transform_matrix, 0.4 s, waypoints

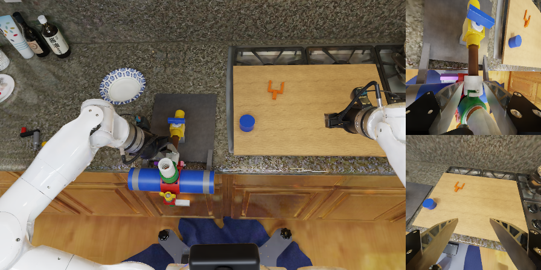R 476 -347 243, 61 8 -79, 13 -99 0, 63. L 411 162 138, 14 -44 -89, 4 -90 44, 41. Camera -12 0 1031, 49 6 -87, 0 -100 -7
right matrix: 0.780 0.128 0.613 0.476 0.102 -0.992 0.076 -0.347 0.618 0.004 -0.786 0.243; gripper: 0.063
left matrix: 0.990 0.036 0.139 0.411 0.094 -0.895 -0.435 0.162 0.109 0.444 -0.890 0.138; gripper: 0.041

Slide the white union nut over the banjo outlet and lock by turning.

right matrix: 0.779 0.128 0.613 0.476 0.103 -0.992 0.076 -0.347 0.618 0.004 -0.786 0.243
left matrix: 0.990 0.032 0.135 0.410 0.089 -0.895 -0.438 0.161 0.107 0.446 -0.889 0.137; gripper: 0.056
